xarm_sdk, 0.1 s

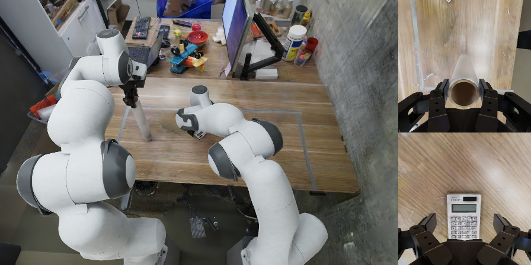R 599 53 33, -1 2 -100, -72 69 2, 85. L 549 330 334, 1 0 -100, -100 -1 -1, 44. Camera -80 8 1090, 53 3 -85, 5 -100 -1
right.set_servo_cartesian([599.3, 53.3, 32.8, 178.8, 0.4, -133.7])
right.set_gripper_position(847)
left.set_servo_cartesian([548.7, 330.1, 334.0, -179.7, -0.1, -89.6])
left.set_gripper_position(439)

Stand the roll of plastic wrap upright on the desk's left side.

right.set_servo_cartesian([605.9, 53.7, 19.9, 180.2, 0.1, -133.2])
right.set_gripper_position(848)
left.set_servo_cartesian([549.6, 330.8, 332.0, -179.9, 0.1, -89.9])
left.set_gripper_position(45)
